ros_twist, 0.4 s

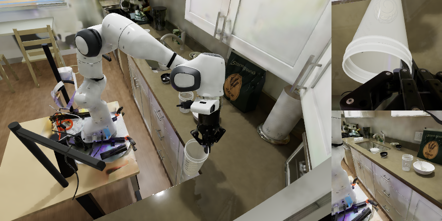R 365 -582 444, -12 -38 -92, 98 -19 -5, 8. Camera 69 -880 1013, 28 67 -69, 92 -39 0

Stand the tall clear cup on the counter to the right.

twist: {linear: {x: -0.361, y: -0.207, z: -0.059}, angular: {x: -0.12, y: 0.10, z: -0.83}}
gripper: {position: 0.000}
